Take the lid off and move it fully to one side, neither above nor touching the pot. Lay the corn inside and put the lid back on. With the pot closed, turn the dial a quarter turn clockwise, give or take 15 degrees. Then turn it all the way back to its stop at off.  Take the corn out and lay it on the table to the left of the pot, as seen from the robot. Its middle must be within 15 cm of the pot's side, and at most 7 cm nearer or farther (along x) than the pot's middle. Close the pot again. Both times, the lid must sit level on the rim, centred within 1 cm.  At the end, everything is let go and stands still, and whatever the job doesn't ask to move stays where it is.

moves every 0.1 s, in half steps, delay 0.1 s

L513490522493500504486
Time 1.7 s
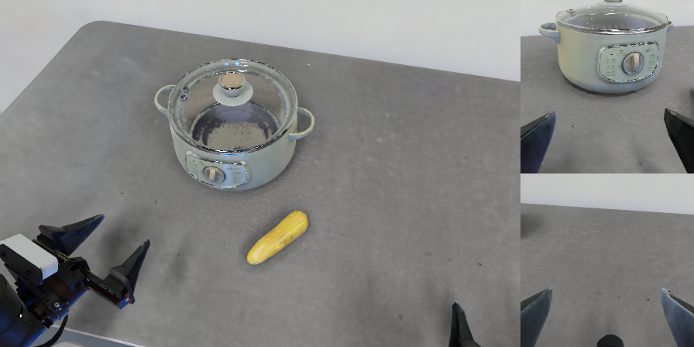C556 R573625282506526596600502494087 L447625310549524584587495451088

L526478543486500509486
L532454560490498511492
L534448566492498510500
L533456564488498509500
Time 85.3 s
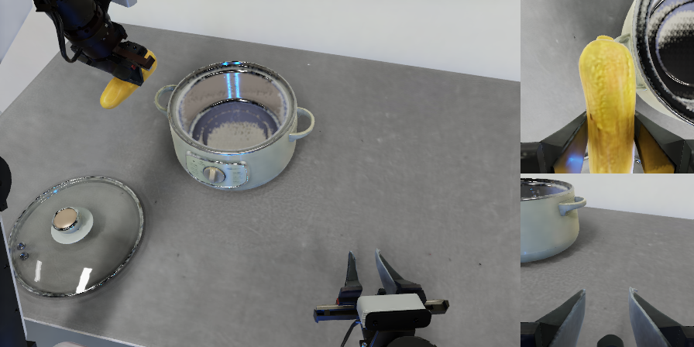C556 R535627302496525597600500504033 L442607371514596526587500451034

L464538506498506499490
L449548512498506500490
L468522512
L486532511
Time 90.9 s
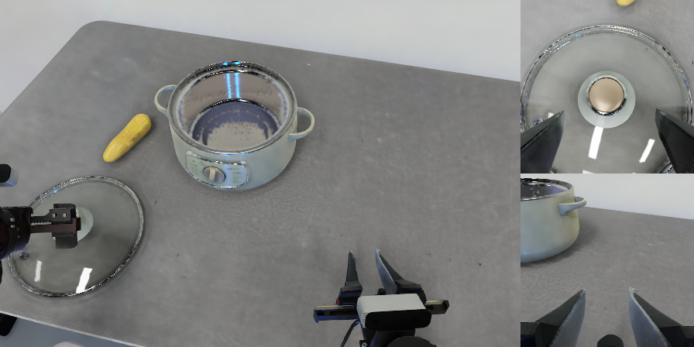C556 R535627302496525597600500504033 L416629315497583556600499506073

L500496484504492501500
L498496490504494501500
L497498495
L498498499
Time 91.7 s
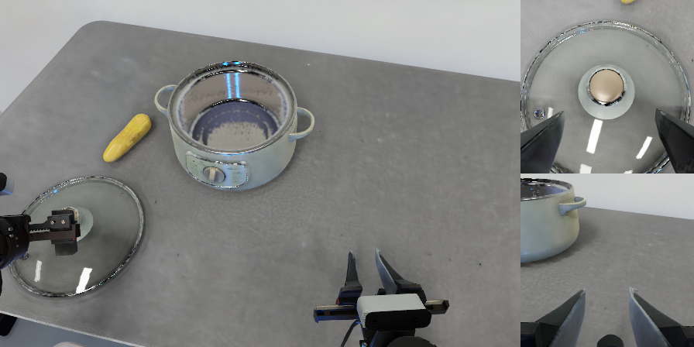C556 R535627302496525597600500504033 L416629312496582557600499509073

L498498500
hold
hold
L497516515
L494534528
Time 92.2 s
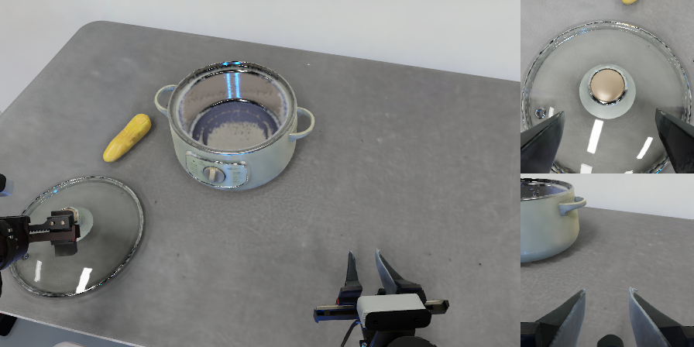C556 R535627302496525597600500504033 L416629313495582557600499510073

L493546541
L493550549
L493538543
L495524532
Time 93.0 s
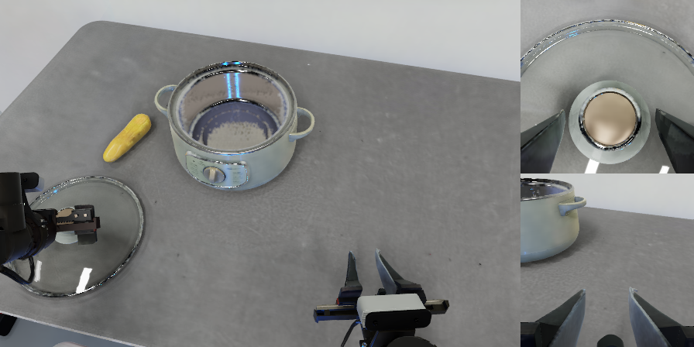C556 R535627302496525597600500504033 L415643322495582557600499510067

L499498502502500500460
L499498502502500501460
L499498502502500501460
L499498502502500500460
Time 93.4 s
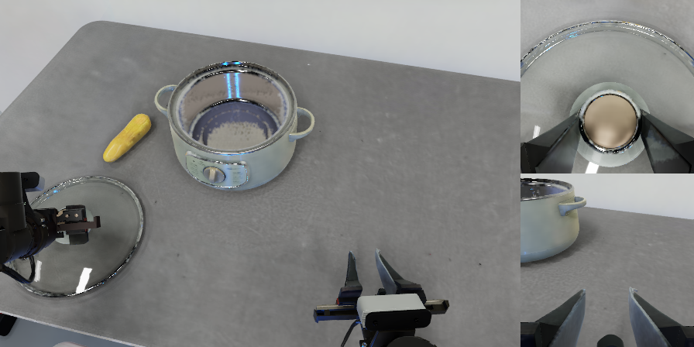C556 R535627302496525597600500504033 L414643323495582557600499510046

L499476502
L499452502
L501418506
L502390518509502502490
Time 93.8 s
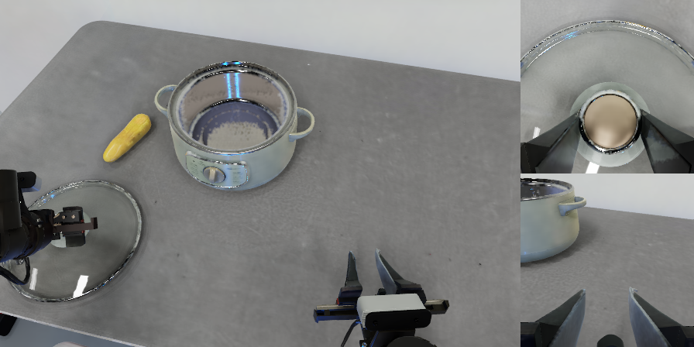C556 R535627302496525597600500504033 L414641320495585553599499510046

L506378525513504501490
L509382522511504502490
L518384525508508500490
L523382529508510500490
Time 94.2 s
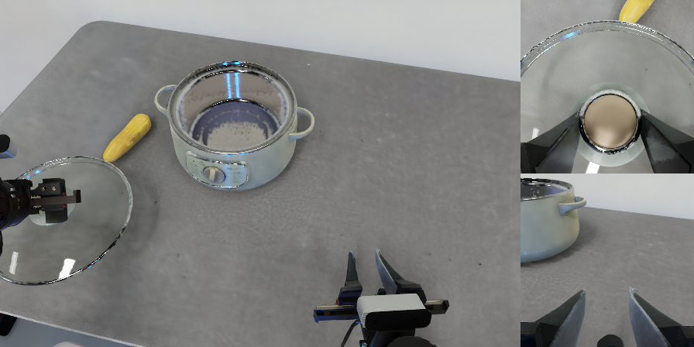C556 R535627302496525597600500504033 L416622322496584554600499508046

L531386536509514502490
L537388537508516500490
L532410534508514500490
L527428529510512500490
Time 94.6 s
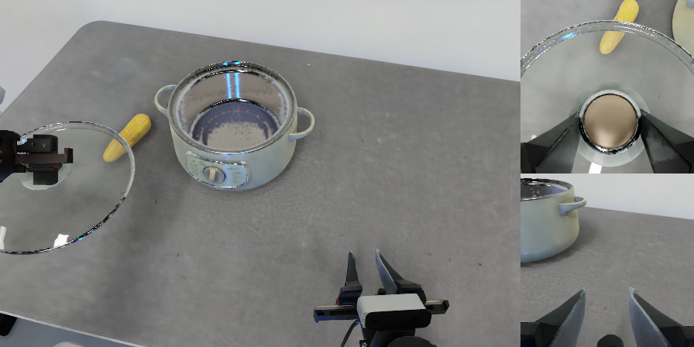C556 R535627302496525597600500504033 L422604327501584554600499500046

L517454519508508500490
L508468515510504500490
L501476514510502500490
L501476514510500500490
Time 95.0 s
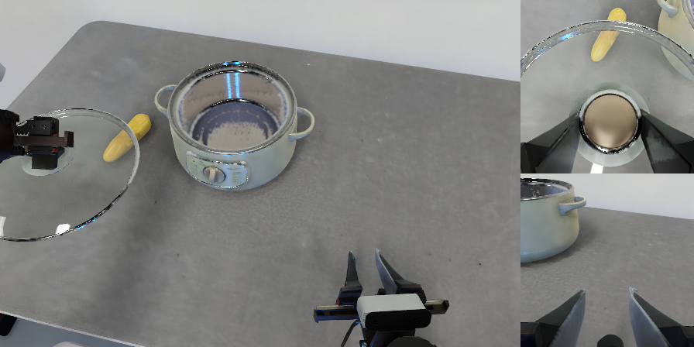C556 R535627302496525597600500504033 L424599328503585553600499496046

L502476516512500499490
L502476516513500501490
L500474516513502501490
L500474516512502499490
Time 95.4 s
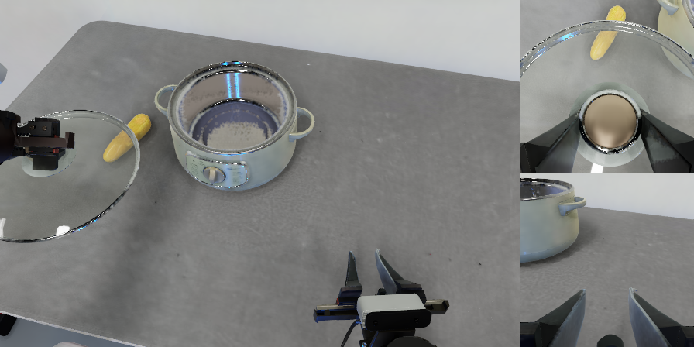C556 R535627302496525597600500504033 L425600328503585553600499496046

L500474516512500499490
L502474518512500499490
L502474518512500499490
L502474516513502501490
L502474516515502501490
L500474516514500499490
L524474533514506499490
L547472551514510499490
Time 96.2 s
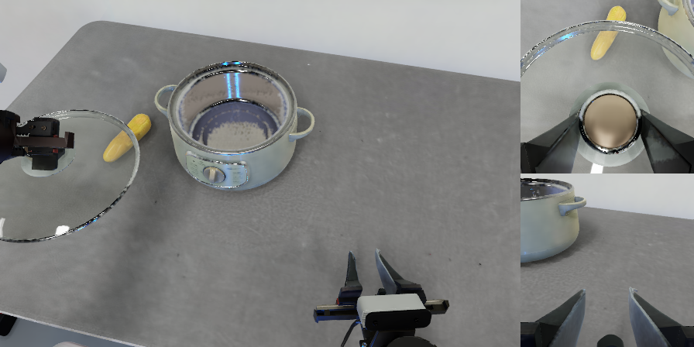C556 R535627302496525597600500504033 L425600328503585553600500496046

L564470565516514498490
L565466567518512498490
L563466567518512498490
L543468552516508496490
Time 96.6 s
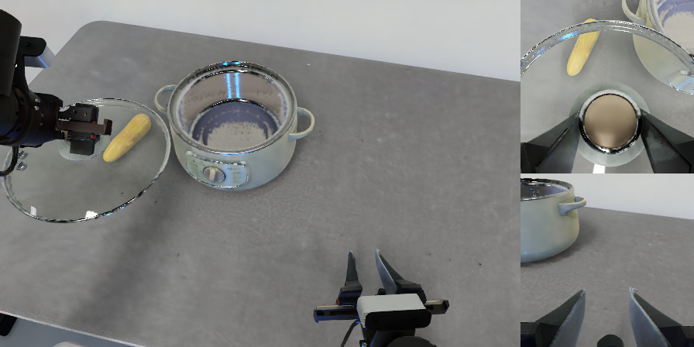C556 R535627302496525597600500504033 L436600336508585552599499486046

L545468551516508496490
L554468555516510496490
L568470562516512496490
L549468550515508494490
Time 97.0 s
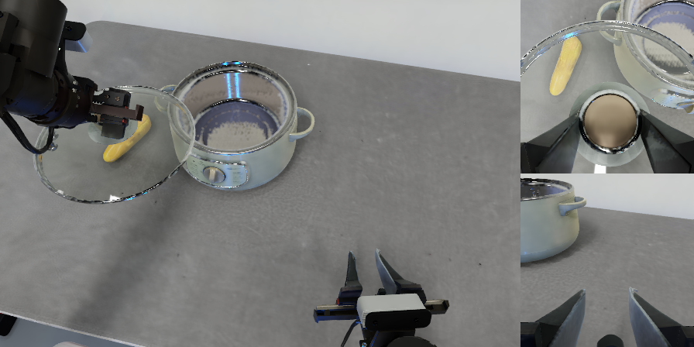C556 R535627302496525597600500504033 L446599342511585552598500479046

L547466553516508496490
L554466557516510496490
L570470562515514494490
L552470547515510494490
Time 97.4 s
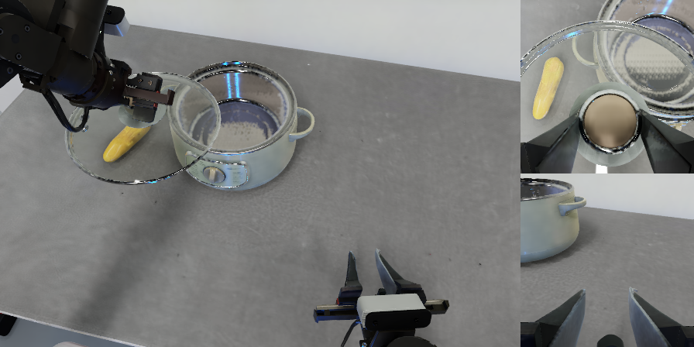C556 R535627302496525597600500504033 L455599350515584552596500473046

L551468550515510494490
L556466557516510496490
L570468564515514494490
L550470548513510495490
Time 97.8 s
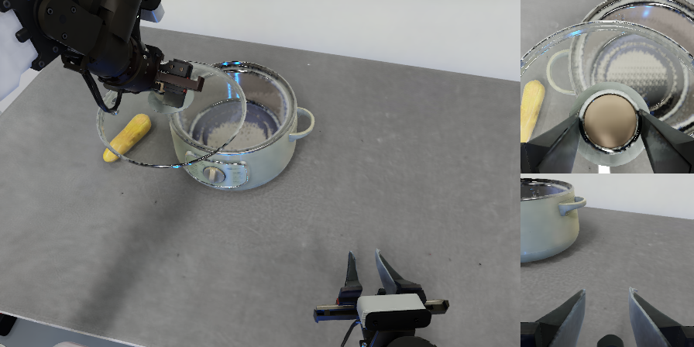C556 R535627302496525597600500504033 L465599357520583552594499466046

L550468546513510495490
L557468552513512495490
L569470560513514495490
L553474543511512495490
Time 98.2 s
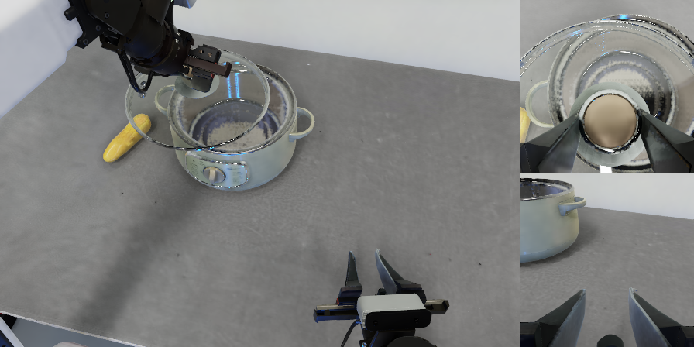C556 R535627302496525597600500504033 L475598364523582552592499460046

L548482540511510495490
L554492547511512495490
L550490546513510495490
L532510530513506495490
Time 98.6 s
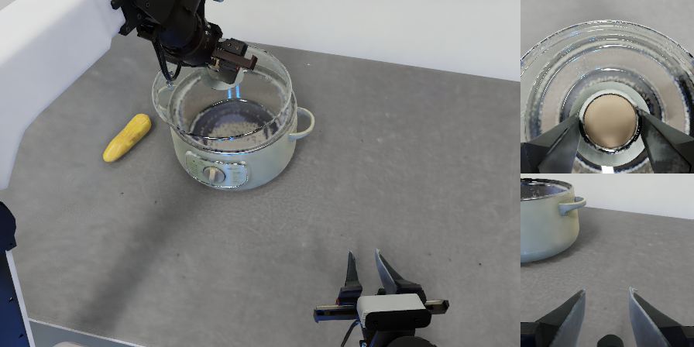C556 R535627302496525597600500504033 L483601370527582550589499454046

L517522521513504493490
L510520518513502493490
L510502518515502492490
L511484520517502492490
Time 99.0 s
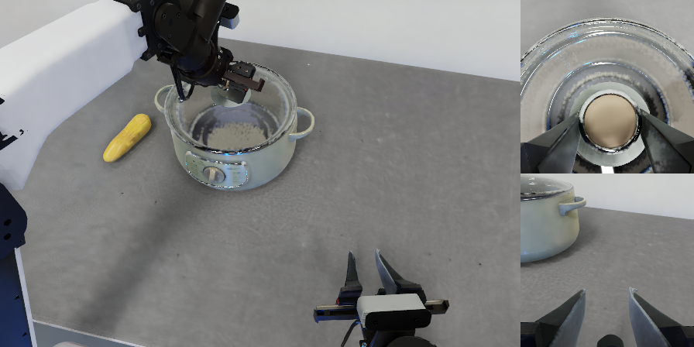C556 R535627302496525597600500504033 L485611371527583548588499452046

L510490518515500492490
L508488517511500493529
L509486514509500496529
L507488511507502496524
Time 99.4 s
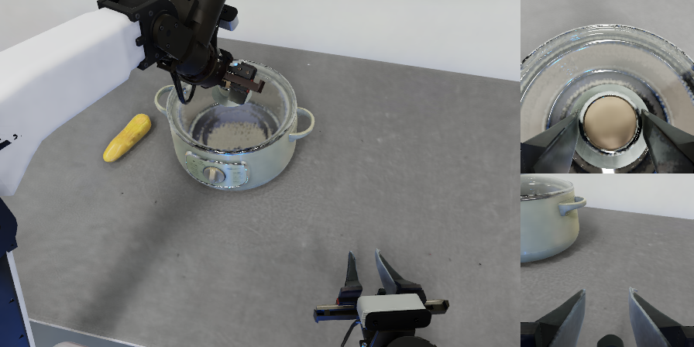C556 R535627302496525597600500504033 L486611372529580552588499452059

L503494505504502499506
L501496504
hold
hold
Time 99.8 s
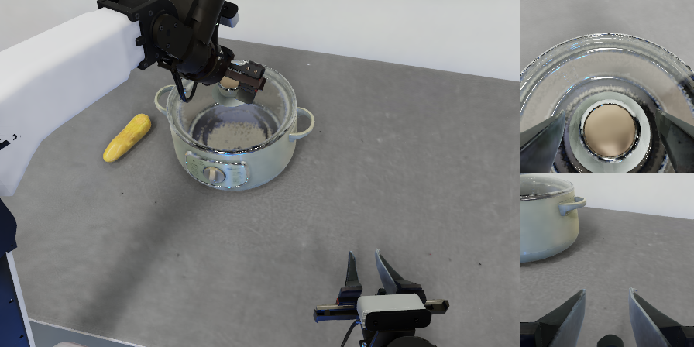C556 R535627302496525597600500504033 L487610373530579554588499452073

L494482491
L489468480
L480448466
L475442454
L476450458
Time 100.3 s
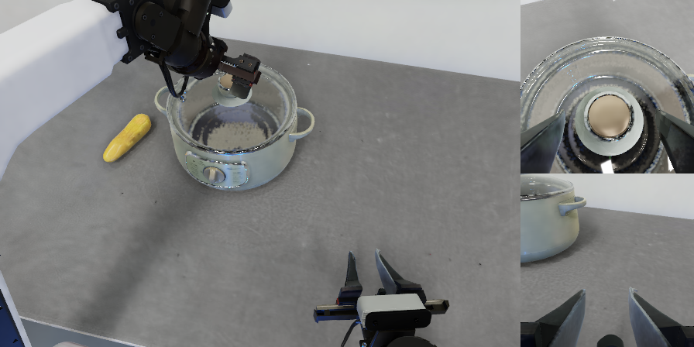C556 R535627302496525597600500504033 L484602369531578555588499452073

L483462469
L490482484
L496494493
hold
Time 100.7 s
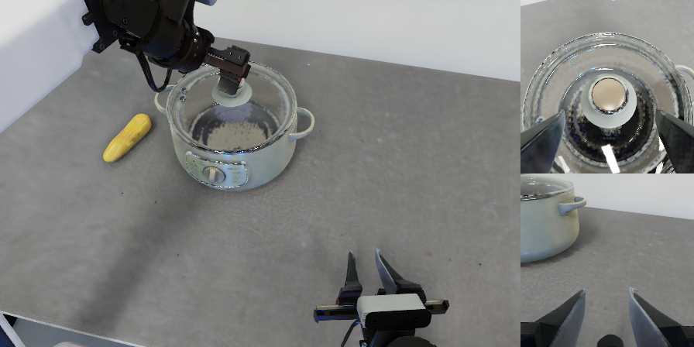C556 R535627302496525597600500504033 L481596364530578554588499452073

hold
hold
hold
hold
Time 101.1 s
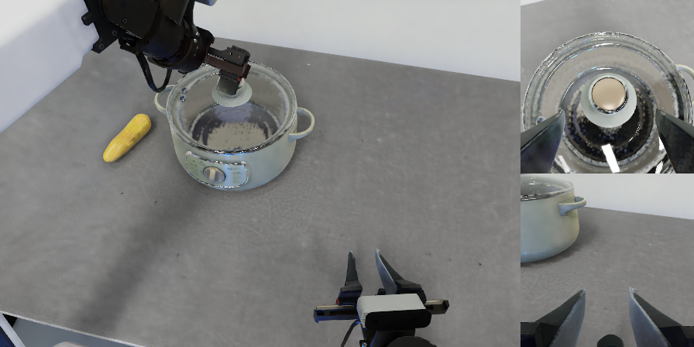C556 R535627302496525597600500504033 L481596364530578554588499452073

hold
hold
hold
hold
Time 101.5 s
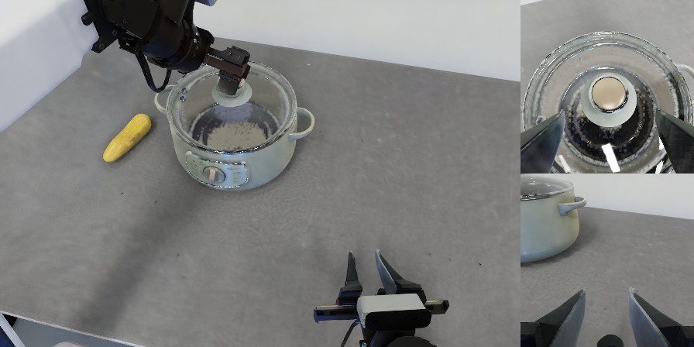C556 R535627302496525597600500504033 L481596364530579554588500452073

hold
hold
hold
hold
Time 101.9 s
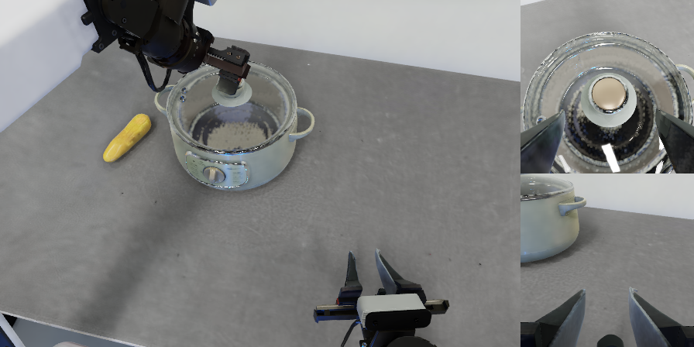C556 R535627302496525597600500504033 L481596364530578554588500452073

done
